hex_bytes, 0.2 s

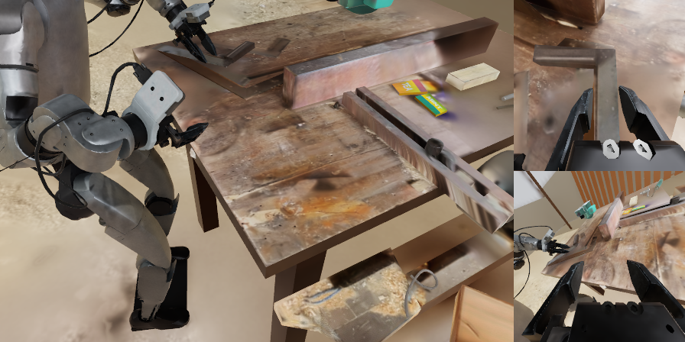R -107 348 499, 57 24 78, 67 42 -61, 62. L -117 431 855, 62 69 -37, -57 8 -82, 33. Camera 497, 0 70 72, 100 -1 0

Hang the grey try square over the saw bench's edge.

8467CE8EC96C7AD9B15129A095E8A577090E9E9FFF
